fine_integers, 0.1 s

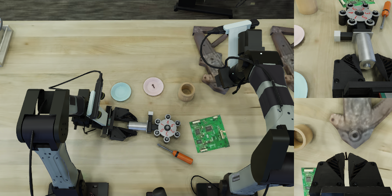R 366 -255 100, 28 5 -96, 25 -97 2, 6. L 229 65 14, -8 -95 -30, -100 8 0, 29. Camera -14 7 893, 38 1 -93, 1 -100 -1
36572,-25512,10045,-30720,-3926,-4490,556,22939,6527,1422,13637,-14730,9940,2869

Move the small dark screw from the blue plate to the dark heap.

37692,-35183,10220,-31587,2141,-7139,0,22941,6531,1421,13646,-14746,9941,0
